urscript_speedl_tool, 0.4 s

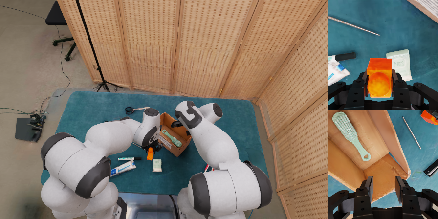R 94 1031 550, -50 84 21, -84 -41 -35, 32. L -50 1126 427, -3 98 -22, 99 0 -16, 26. Camera 1245, 2 84 54, 100 -2 0

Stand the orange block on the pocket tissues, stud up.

speedl(in_tool([0.000, 0.000, 0.000, 0.00, 0.00, 0.00]), a=5) # right
rq_move(161) # right
speedl(in_tool([-0.034, 0.048, 0.083, -0.02, -0.01, -0.17]), a=5) # left
rq_move(255) # left
